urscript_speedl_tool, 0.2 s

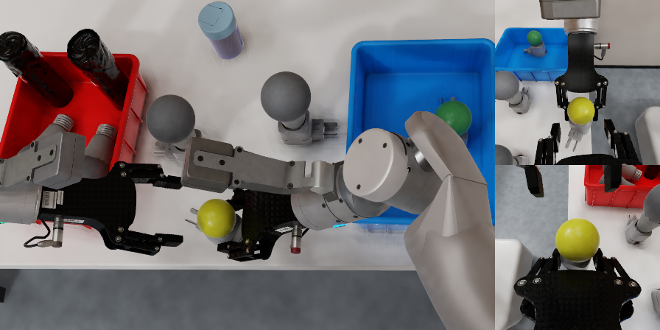R -183 764 227, -74 67 5, 7 0 100, 42. L -231 695 227, 82 57 1, 2 0 -100, 57. Camera 870, -19 91 36, 98 21 0

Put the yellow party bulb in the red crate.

speedl(in_tool([0.001, 0.000, -0.005, 0.00, 0.00, 0.00]), a=5) # right
rq_move(255) # right
speedl(in_tool([0.000, 0.000, 0.000, 0.00, 0.00, 0.00]), a=5) # left
rq_move(57) # left
